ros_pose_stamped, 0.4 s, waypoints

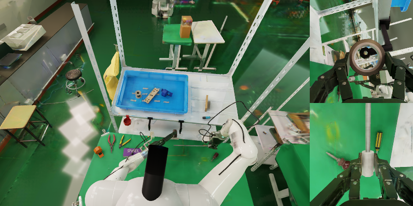R 457 -449 109, 14 2 -99, 99 0 14, 20. L 489 -150 215, 62 -79 5, -22 -11 97, 60. Camera -117 1 1281, 65 1 -76, 4 -100 3
right_pose: {position: {x: 0.4571, y: -0.4492, z: 0.1088}, orientation: {x: 0.706, y: 0.704, z: 0.056, w: 0.045}}
right_gripper: {position: 0.0199}
left_pose: {position: {x: 0.4887, y: -0.1496, z: 0.2149}, orientation: {x: 0.673, y: 0.146, z: 0.318, w: 0.652}}
left_gripper: {position: 0.0598}

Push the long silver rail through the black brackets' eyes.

right_pose: {position: {x: 0.4825, y: -0.5152, z: 0.1808}, orientation: {x: 0.700, y: 0.694, z: 0.120, w: 0.115}}
right_gripper: {position: 0.0000}
left_pose: {position: {x: 0.4885, y: -0.1497, z: 0.2149}, orientation: {x: 0.673, y: 0.145, z: 0.317, w: 0.652}}
left_gripper: {position: 0.0193}
